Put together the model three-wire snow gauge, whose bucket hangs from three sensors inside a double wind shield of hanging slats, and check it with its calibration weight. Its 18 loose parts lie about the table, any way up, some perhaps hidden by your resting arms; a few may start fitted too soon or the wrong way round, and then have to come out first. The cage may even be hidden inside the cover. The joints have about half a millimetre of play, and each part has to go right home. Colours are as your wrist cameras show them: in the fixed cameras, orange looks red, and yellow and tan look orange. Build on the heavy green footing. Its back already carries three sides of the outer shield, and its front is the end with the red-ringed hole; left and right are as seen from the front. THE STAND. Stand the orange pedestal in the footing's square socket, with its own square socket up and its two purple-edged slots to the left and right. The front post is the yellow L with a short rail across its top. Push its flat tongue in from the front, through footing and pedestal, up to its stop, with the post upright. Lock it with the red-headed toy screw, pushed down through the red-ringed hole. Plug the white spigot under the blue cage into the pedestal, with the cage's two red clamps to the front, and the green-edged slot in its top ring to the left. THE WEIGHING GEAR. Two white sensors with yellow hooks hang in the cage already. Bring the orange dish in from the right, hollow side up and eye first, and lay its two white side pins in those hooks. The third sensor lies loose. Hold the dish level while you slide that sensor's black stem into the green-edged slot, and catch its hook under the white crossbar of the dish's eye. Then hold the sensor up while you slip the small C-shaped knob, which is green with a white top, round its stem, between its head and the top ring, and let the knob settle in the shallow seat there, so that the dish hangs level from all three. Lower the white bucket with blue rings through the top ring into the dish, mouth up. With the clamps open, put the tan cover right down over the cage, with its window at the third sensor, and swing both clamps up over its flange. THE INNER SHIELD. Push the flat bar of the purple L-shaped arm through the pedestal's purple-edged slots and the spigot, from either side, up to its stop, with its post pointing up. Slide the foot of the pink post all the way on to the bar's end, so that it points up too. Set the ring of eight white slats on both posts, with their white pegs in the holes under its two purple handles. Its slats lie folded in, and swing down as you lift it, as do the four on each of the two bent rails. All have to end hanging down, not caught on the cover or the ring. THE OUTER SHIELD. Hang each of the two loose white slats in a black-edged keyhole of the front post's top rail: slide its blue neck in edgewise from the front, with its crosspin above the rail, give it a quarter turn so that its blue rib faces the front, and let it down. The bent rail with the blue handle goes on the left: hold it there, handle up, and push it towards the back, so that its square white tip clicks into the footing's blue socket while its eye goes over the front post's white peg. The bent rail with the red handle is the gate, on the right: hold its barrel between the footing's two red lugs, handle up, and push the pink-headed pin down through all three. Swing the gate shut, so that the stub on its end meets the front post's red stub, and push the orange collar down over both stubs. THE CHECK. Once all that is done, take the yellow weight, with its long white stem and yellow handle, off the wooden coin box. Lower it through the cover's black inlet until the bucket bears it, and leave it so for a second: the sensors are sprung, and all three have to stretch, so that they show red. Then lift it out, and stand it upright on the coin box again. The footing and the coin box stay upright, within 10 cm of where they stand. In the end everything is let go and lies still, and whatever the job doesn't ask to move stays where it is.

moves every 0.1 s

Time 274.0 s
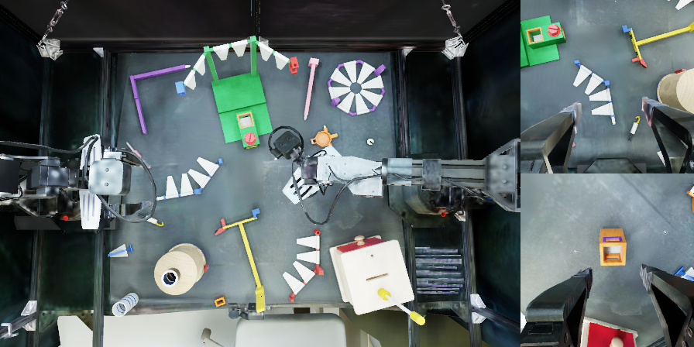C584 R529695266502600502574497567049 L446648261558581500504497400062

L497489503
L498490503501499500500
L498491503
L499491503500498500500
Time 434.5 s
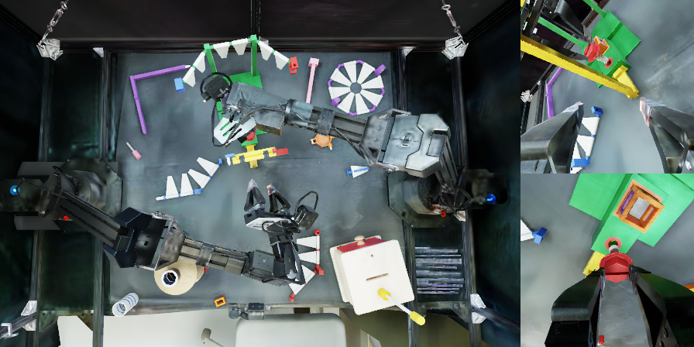C584 R492696297508600496574497567023 L502691265481536591569571486058

L501500506
L501500505
L500500503
hold
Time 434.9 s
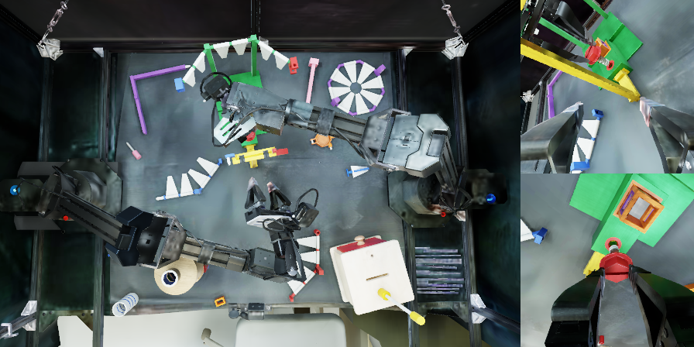C584 R492696297508600496574497567023 L502691267480535592569571488058

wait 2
R500501500
R500502500
R500504501
R500505501500500499490
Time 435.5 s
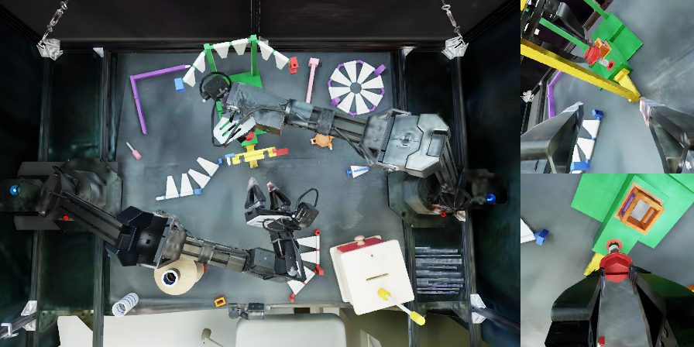C584 R491696297507600496574498567023 L502691267480534592569571488058

R501506501
R501507500
R501507500
R501507500
R501507500
R501507500
R501504500
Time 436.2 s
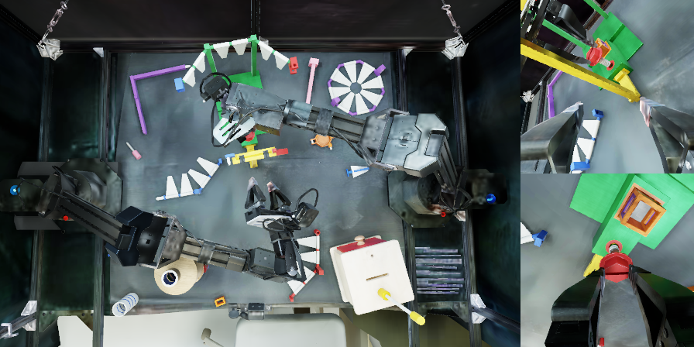C584 R491697297508600496574497567023 L502691267480534592569571488058

R501503500
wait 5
R502502499
R502503499
R502502499
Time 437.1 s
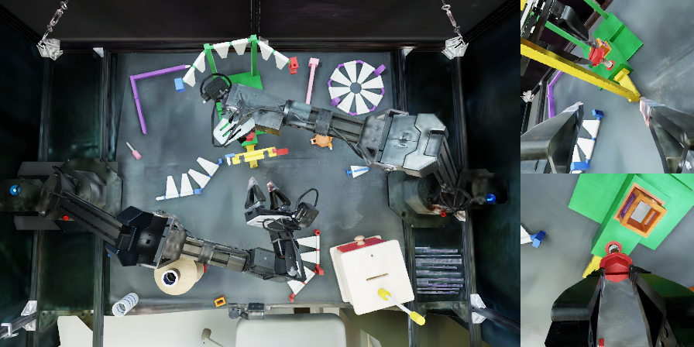C584 R491698297508600496574497567023 L502691267480534592569571488058

hold
hold
hold
hold
hold
R500500500
R499501500
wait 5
R500502499
R500503499
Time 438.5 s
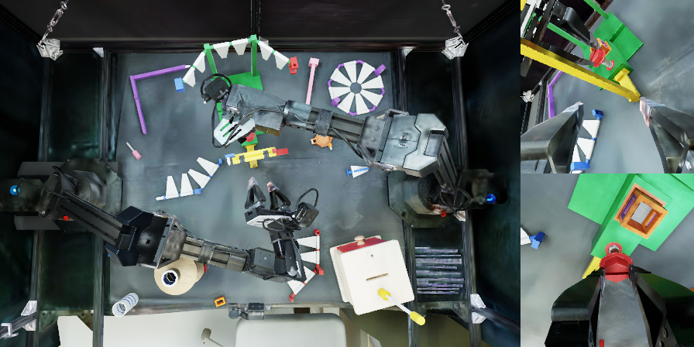C584 R491699297508600496574497567023 L502691267480534592569571488058

R500502499
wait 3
R500502499
R500504499
R500504499
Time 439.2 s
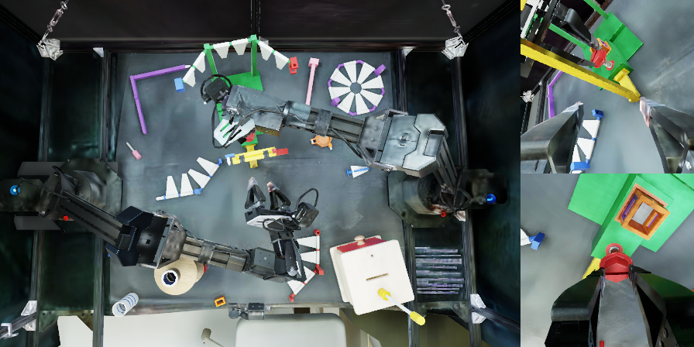C584 R491699297508600496574497567023 L502691267480534592569571488058

hold
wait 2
R500501500
R500503500
R500505500
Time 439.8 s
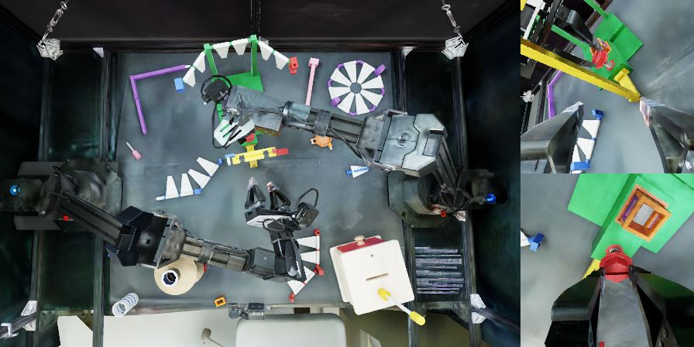C584 R491700297508600496574497567023 L502691267480534592569571488058

R501505500
R500504500
R501504500
R501505500
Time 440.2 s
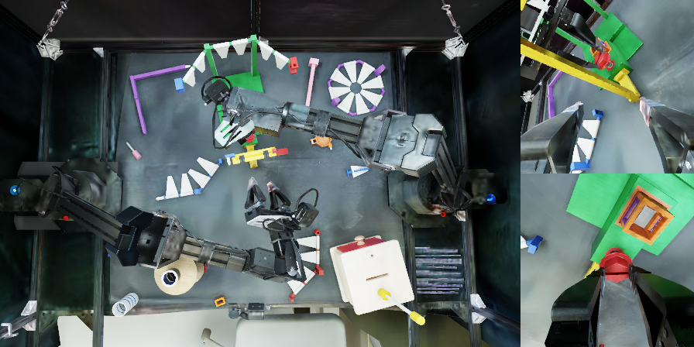C584 R491702297508600496574497567023 L502691267480534592569571488058

R501505500
R500504500
R501505500
R501505500
